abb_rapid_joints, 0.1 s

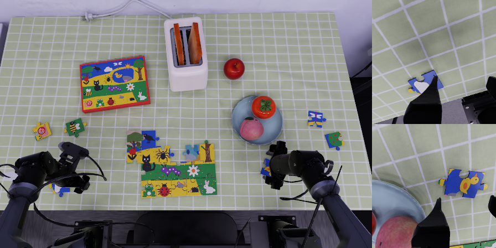R joints 1 81 -34 7 45 100, 208 -279 39, 4 8 -100, -97 23 -2, 72. L joints 16 83 -37 0 54 38, 176 352 41, -15 0 -99, -39 -92 6, 75. Camera 149 -3 848, 25 -1 -97, -2 -100 0
T_ROB_R: MoveAbsJ [0.7,81.3,-34.5,6.7,45.4,100.1], vmax, fine, tool0;
T_ROB_R: g_MoveTo 71.8;
T_ROB_L: MoveAbsJ [16.1,83.3,-37.2,-0.2,54.5,38.4], vmax, fine, tool0;
T_ROB_L: g_MoveTo 74.8;

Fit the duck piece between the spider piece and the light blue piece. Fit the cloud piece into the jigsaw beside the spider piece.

T_ROB_R: MoveAbsJ [1.8,82.3,-34.0,8.3,43.8,109.4], vmax, fine, tool0;
T_ROB_R: g_MoveTo 72.8;
T_ROB_L: MoveAbsJ [30.9,84.4,-37.4,3.2,55.4,29.9], vmax, fine, tool0;
T_ROB_L: g_MoveTo 75.2;
